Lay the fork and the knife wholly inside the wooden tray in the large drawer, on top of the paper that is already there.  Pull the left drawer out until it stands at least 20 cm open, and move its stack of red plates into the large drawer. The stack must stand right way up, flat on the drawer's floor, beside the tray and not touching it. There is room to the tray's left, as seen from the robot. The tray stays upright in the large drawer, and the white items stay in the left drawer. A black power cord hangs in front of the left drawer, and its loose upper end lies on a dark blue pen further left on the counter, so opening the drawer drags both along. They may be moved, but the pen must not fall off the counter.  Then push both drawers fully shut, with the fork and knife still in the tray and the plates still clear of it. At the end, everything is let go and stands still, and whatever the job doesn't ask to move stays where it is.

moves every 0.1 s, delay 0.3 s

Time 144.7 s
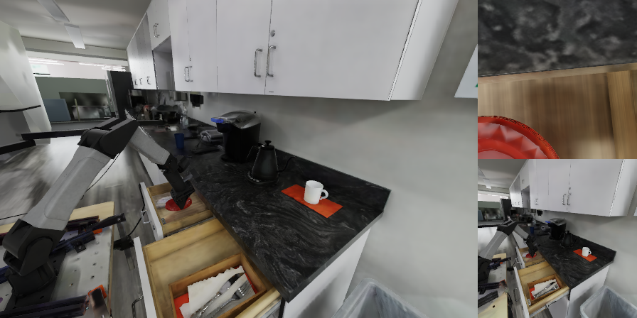C521 R433635429532592523548505413017

R512471464503515501490
R512477455504519501490
R515482446507525500490
R521484443510529498490
R526484441512533496490
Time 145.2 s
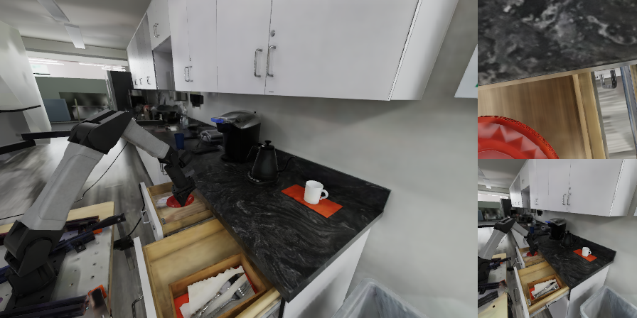C521 R437627419533593518540504408017

R531482443513534494490
R534483445514535493490
R534484444513535492490
R532485448512532492490
R530486452511529492490
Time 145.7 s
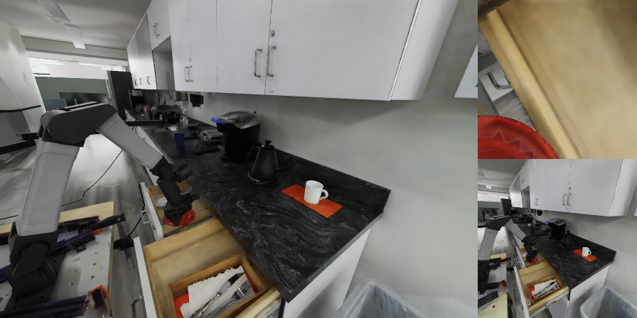C521 R442628389534594508504507400017

R526486464510523493490
R523487473509519493490
R518487486508513494490
R514487493506509494490
R511487501506506495490
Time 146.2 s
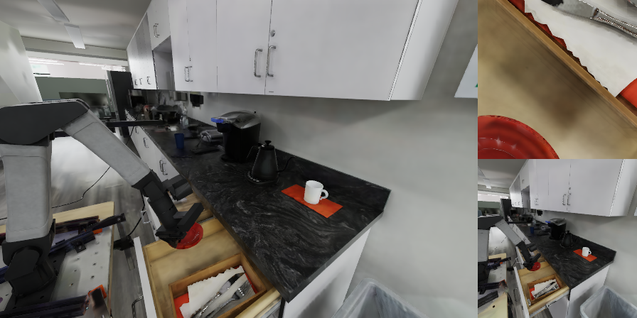C521 R450628365538592500466514407017

R509487504505504495490
R508487506505503495490
R507487505504503496490
R507488505504503496490
R507488505504502496490
